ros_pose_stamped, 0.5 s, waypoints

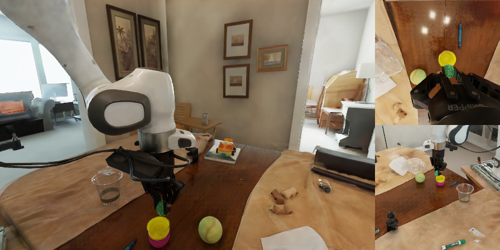R 418 -99 100, 0 -1 -100, -28 96 -1, 29. Camera 204 -449 435, 63 73 -27, 75 -66 -1
pose: {position: {x: 0.4180, y: -0.0991, z: 0.1000}, orientation: {x: -0.139, y: 0.990, z: -0.005, w: 0.001}}
gripper: {position: 0.0291}

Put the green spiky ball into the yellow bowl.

pose: {position: {x: 0.4004, y: -0.1023, z: 0.0998}, orientation: {x: -0.140, y: 0.990, z: 0.001, w: 0.000}}
gripper: {position: 0.0000}
